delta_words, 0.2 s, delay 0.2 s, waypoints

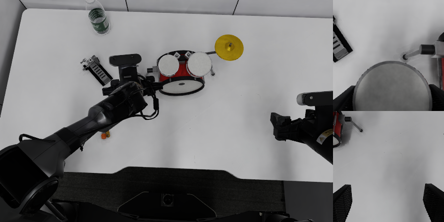R 291 590 149, -7 82 57, 99 2 10, 76. L -98 743 287, -7 87 49, 99 1 12, 71. Camera 864, 0 96 27, 100 0 0

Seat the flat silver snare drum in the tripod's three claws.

R right 0 tipaway 0 close 1 L down 1 away 1 tipaway 0 close 41
